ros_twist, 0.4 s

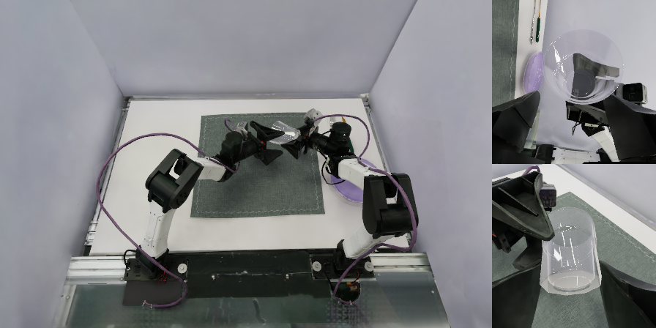R 415 -151 169, 57 80 -17, 81 -59 -2, 68. L 399 -112 154, 51 -85 -10, 22 2 97, 92. Camera -161 15 957, 51 -1 -86, -1 -100 0

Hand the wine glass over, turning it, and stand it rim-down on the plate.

right_twist: {linear: {x: -0.017, y: -0.044, z: -0.009}, angular: {x: -0.15, y: 0.21, z: -0.07}}
right_gripper: {position: 0.058}
left_twist: {linear: {x: -0.053, y: 0.109, z: 0.013}, angular: {x: -0.01, y: 0.01, z: -0.03}}
left_gripper: {position: 0.092}
